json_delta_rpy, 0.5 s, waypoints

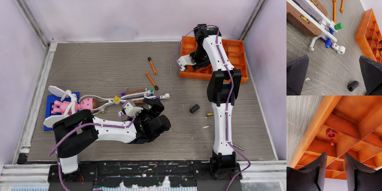R 516 -307 83, 10 -4 -99, 90 42 7, 32. L 274 -31 92, 94 8 -33, 32 -57 76, 88. Camera -162 -9 962, 49 1 -87, -1 -100 -2

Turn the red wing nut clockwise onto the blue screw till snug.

{"right": {"position": {"x": 7.8, "y": -24.1, "z": -14.0}, "rotation": {"roll": -6.6, "pitch": 0.9, "yaw": 0.8}}, "left": {"position": {"x": 0.4, "y": 0.2, "z": 0.7}, "rotation": {"roll": 0.5, "pitch": 0.4, "yaw": 0.0}, "grip": 1.00}}
